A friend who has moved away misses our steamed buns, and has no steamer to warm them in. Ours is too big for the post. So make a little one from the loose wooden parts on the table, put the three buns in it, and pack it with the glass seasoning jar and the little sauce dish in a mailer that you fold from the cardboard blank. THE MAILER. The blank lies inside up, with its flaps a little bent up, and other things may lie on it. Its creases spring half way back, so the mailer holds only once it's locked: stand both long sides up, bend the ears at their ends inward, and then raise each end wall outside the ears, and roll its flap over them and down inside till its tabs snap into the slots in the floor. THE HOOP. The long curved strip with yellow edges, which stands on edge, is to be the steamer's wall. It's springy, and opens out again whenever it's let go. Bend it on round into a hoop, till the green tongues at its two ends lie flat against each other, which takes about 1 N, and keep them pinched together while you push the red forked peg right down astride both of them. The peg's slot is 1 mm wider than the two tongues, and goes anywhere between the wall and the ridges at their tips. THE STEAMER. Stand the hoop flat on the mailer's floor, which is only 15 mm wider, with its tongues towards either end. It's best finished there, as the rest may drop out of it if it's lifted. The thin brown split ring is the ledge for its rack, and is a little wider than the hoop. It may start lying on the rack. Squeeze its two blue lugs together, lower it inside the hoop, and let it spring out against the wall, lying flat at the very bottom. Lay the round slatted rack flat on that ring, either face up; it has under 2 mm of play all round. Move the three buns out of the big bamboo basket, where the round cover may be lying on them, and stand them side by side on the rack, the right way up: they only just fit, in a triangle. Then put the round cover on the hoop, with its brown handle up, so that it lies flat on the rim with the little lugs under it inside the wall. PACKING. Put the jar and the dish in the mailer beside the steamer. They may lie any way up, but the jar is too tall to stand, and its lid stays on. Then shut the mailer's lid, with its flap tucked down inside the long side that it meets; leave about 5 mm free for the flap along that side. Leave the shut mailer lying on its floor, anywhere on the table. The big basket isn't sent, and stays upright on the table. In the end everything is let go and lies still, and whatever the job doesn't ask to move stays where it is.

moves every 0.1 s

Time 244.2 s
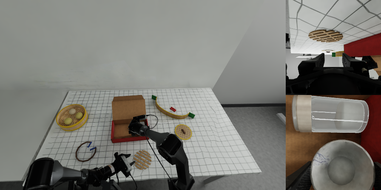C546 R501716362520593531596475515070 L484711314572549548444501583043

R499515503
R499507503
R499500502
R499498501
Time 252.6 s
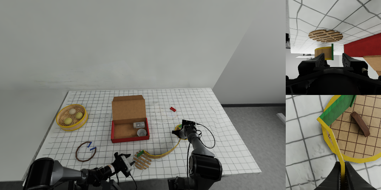C546 R571713353508595531598498482004 L484711314572549548444501583043

R500499504
R500499504
R500499503
hold
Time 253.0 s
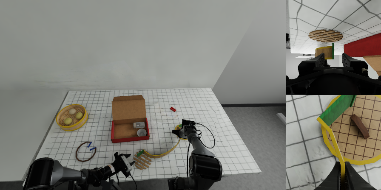C546 R571713353508594532598498482004 L484711314572549548444501583043

hold
hold
hold
L509503507
L518506514500501500500
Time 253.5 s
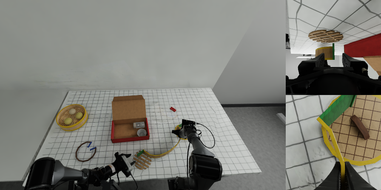C546 R571713354508594532598498482004 L485712315572550548444501583043

L523507518
L524508518
L522509516
L520510515
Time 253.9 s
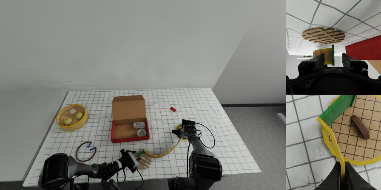C546 R571713354508594532598498482004 L493715321572550547445500583043

L513506510
L506502505
L502499503499500498460
L501498502499500498460
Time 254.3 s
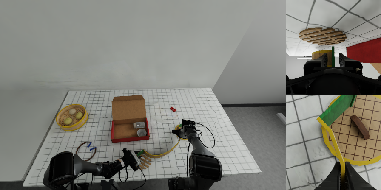C546 R571713354508594532598498482004 L495717322573550547445501584018

L501498502500500499472
L500499502500499499492
hold
hold
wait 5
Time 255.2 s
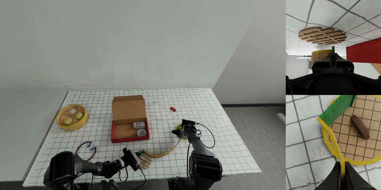C546 R571713354508594532598498482004 L495717322573550547445501583005

R489501499500488500497 L499499498500506500496
R479501497499476500497 L497499496500511500496
R470501489499468500497 L495499493500518500496
R467501481499467500497 L493499489500522500496
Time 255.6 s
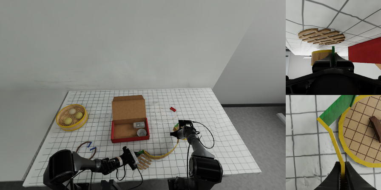C546 R566713352500594533600498505004 L494717323578550538455501589005

R468502472499470500497 L493499488500525500496
R470502468499473500497 L493499487500527500496
R469501466499475500497 L493499486500527501496
R468501466499475500497 L493498486500527501496
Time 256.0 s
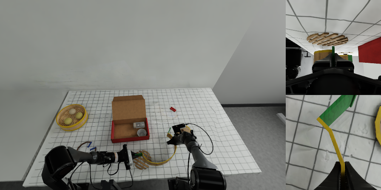C546 R556713343490594532594498534004 L492717320586550514483501598005

R465501467500473500497 L494499488500527500496
R462502467500471500497 L493501489500527500496
R459503471499468500497 L493501489500525500496
R458503475499466499497 L493501490500523500496
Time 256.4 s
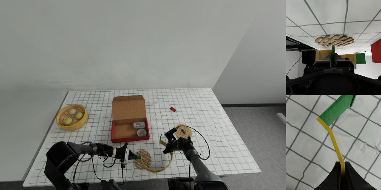C546 R544713334481594528579498562004 L490717317586550489512501599005

R460502485499464499497 L494501492500516500496
R463502491499463499497 L494500494500511500496
R466502498500461499497 L494500496499506500496
R467502501500461499497 L493501498
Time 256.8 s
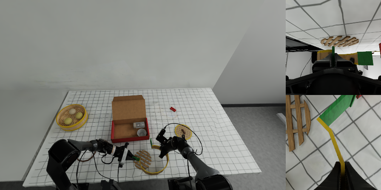C546 R532714333472594518550498587004 L488717316584550479524501597005

R469503500500460499497 L493501499
R470503499500460499497 L494502499
R472505495499460499497 L493504498
R474506491498460500497 L493505497
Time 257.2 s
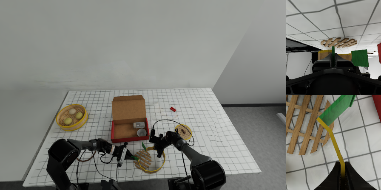C546 R522714334467594506511497599004 L486718317584550479524502597005

R476508488498460500497 L493506496
R477508486498459500497 L494507496
R478509485499459499497 L495508496
R479509485499459499497 L496508496
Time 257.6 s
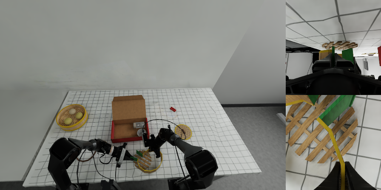C546 R513716332467594492471498596004 L485720316584549478524503597005

R488506488499471499497 L497506497
R496504492499483499497 L498503497
R501503494499491499497 L498502497
R502503496498494499497 L498502497
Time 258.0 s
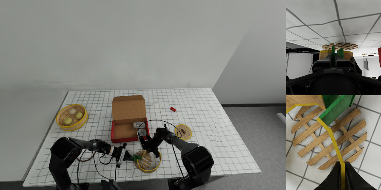C546 R510717330468594487456497590004 L484720316584549478524502597005

R502503496498495499497 L498502497
R502503496498495499497 L498501497
R502502496499496499497 L499501498
R502502497
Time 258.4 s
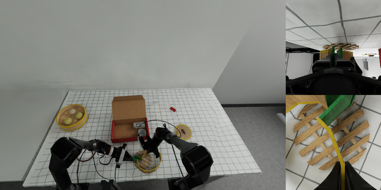C546 R510717330469594486453498588004 L484721315584549478524503597005

R502501498
R501501498
R501501498
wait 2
L501501504501500500515
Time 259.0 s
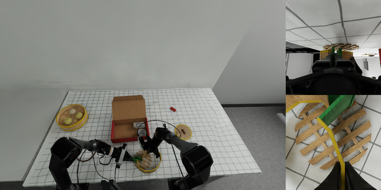C546 R510718329470594485452498588004 L484721315584549477524503597007

L501503507501500500515
R494500500 L502504510501499501529
R487499501 L502505514501499501521
R481498503 L502504513500499501510
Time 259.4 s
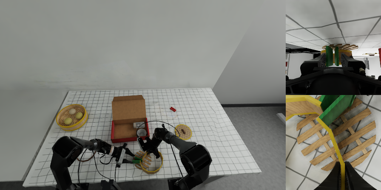C546 R509719329472595484450500586004 L485721317585548477526502597037

R479496506500503502497 L501503510
R477496507500503502497 L500503507
R477496507501503502497 L500503506
R482496506501504502497 L499503504500498502481
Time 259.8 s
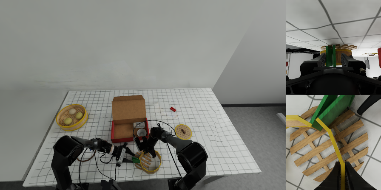C546 R504719329472595483449501586004 L485721317584548476526502596034

R488496506501504502497 L499502502500498502481
R492496502501503502497 L499502500500498502471
R492496498500502502497 L498502499500498502480
R493496497500502502497 L498502501500497502491
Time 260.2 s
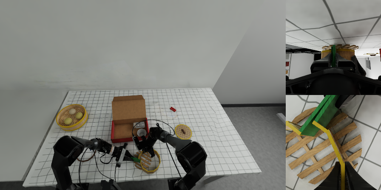C546 R503719330472595485450499587004 L485721316584548475527502596009

R494496496 L498502502500497502492
R495496497499502502497 L498502503501497502492
R495496497499502502497 L499502504501497502492
R495496497499502502497 L499502503501497502492
R495496497499502502497 L499502503501497502492
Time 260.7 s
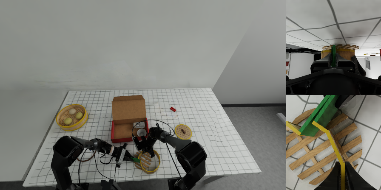C546 R503719330472595485450499587004 L485721316584548476527502596009

R496497498 L499502504
R496497498 L499503504
R497497498 L499503504
R497497498 L500502503
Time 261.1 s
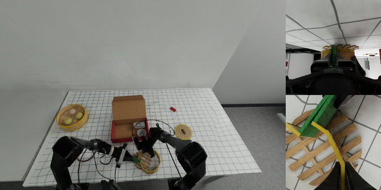C546 R502719330472595485451499587004 L485721316584548476526502597009

R497497498 L500502503
R497498498 L500502503
R497498498 L499502503
R498498498 L499502503
R498498499 L499502503
R498498499500500501523 L500502503
R498498499500500501523 L500502504
R500500501501500500515 L500501503
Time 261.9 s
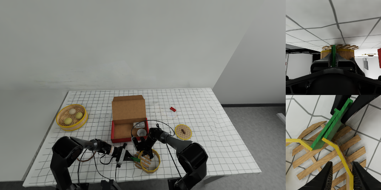C546 R500717327469593482452501588025 L485721317584549478524502597009

R506504509503500498500
R506505509503500498500
R505505508503500498500
R504504507503500499500
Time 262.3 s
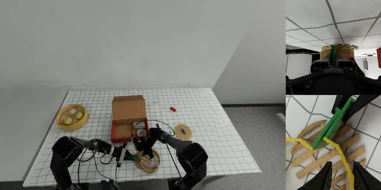C546 R501717328469594483451500587025 L485721317584549479524501597009

R503503505 L499501498
R502503503 L499502498
R509481504 L499502498
R516460507 L499501498
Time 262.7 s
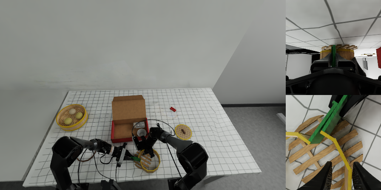C546 R502715330470594485451499587025 L485721317584549479524501597009

R524447516501517502500 L499501498
R530446524502535505500 L499501498
R533462529497549505515 L499501498
R534476532492554505515 L499501498
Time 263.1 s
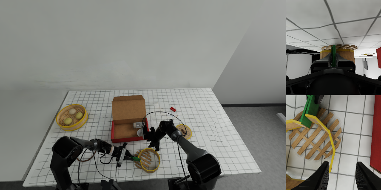C546 R514702339464593498487497599036 L485721317584549479524501597009

R532488533486555506507
R531494533484555507500
R529498532482554509500
R528500532480554510500
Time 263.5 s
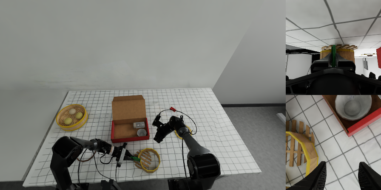C546 R527701348461592505547515587040 L485721317584549479524501597009

R527500532480554511500
R527500532480553511500
R527500532480553512500
R528500532480553513500
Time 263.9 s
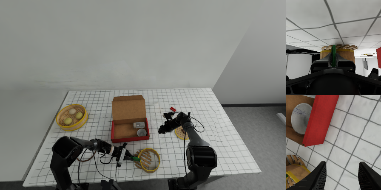C546 R536703357457590510585536538040 L485721317584549479524501597009

R528500533480552514500
R528499533480552515500
R528499534480552516500
R528499534480552517500
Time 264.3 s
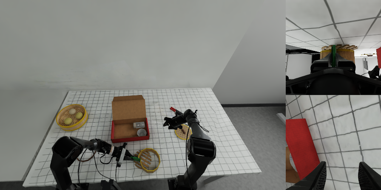C546 R545705367453587517583549475040 L485721317584549479524501597009

R529499535480551518500
R530499535480551519500
R531499537481551521500
R532499538481551522500
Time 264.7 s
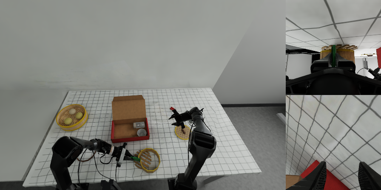C546 R554706379450583526544549425040 L485721317584549479524501597009

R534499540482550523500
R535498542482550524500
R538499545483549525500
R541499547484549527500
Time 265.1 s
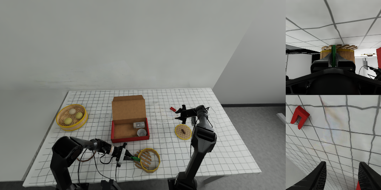C546 R565707395450578538484534407040 L485721317584549479524501597009

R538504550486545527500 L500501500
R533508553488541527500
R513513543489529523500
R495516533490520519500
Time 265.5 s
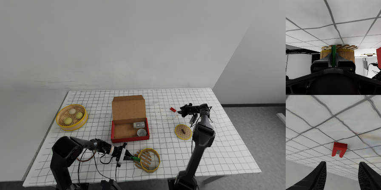C546 R575712412450572548440511421040 L485721317584549479524501597009

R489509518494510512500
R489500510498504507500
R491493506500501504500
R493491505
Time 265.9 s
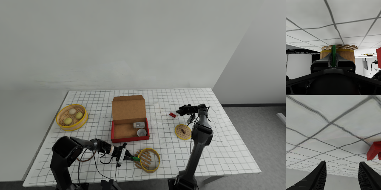C546 R574715415448571548434503425040 L485721317584549479524501597009

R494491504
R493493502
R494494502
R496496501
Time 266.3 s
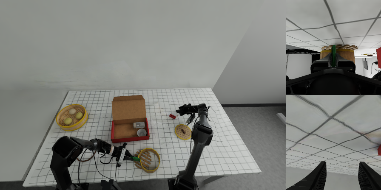C546 R573714416448570548434502425040 L485721317584549479524501597009

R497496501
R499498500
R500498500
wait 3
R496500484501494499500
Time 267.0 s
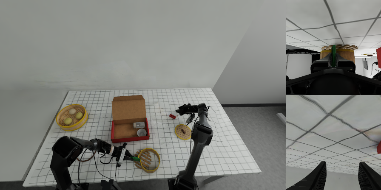C546 R572714415447570548434501425040 L485721317584549479524501597009

R492502467502489499500
R488505454503484499500
R491506449503484499500
R496505466502489499500
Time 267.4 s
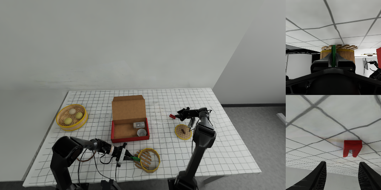C546 R568714401440569540447504415040 L485721317584549479524501597009

R500502483502494499500
R502501494
R502502496
R503502496
